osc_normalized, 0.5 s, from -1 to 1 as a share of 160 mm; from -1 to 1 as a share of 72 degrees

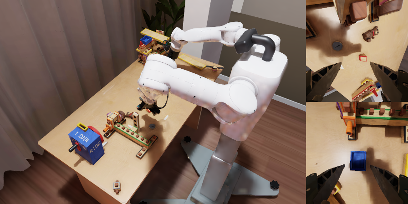R 570 -344 72, 27 -1 -96, -5 -100 0, 69. L 423 100 101, 22 -31 -92, 93 -23 30, 75. Camera -79 816 1036, 39 -58 -71, -83 -56 0

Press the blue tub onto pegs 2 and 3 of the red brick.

[0.039, -0.005, -0.120, -0.001, 0.001, -0.004, -0.73, 0.000, 0.000, 0.000, 0.000, 0.000, 0.000, -0.88]
